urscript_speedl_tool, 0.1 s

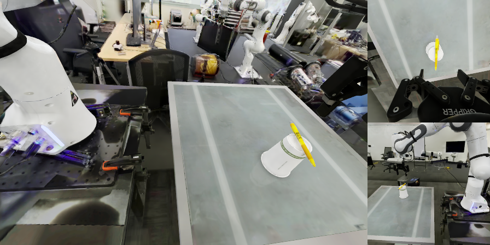R 330 167 204, 1 100 0, 99 -1 -13, 88. Camera 390, 8 72 69, 99 -11 0

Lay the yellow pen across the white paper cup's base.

speedl(in_tool([0.000, 0.000, 0.000, 0.00, 0.00, 0.00]), a=5)
rq_move(0)
